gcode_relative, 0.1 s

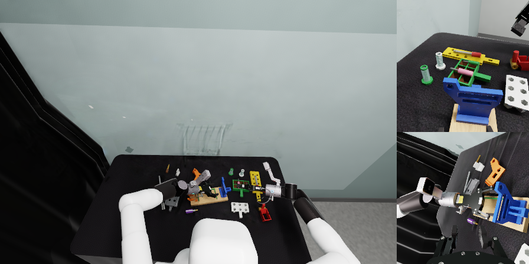R 488 -167 205, 26 92 -30, 36 -38 -85, 33. L 536 -33 63, 32 -80 -50, -93 -37 0, 67. Camera -79 65 1197, 70 2 -71, 5 -100 3

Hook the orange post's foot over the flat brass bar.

T1 G91 G1 X0.0 Y0.0 Z0.0 A0.0 B0.0 C0.0 S33.9
T2 G91 G1 X2.1 Y5.5 Z2.6 A2.4 B0.9 C3.1 S62.5
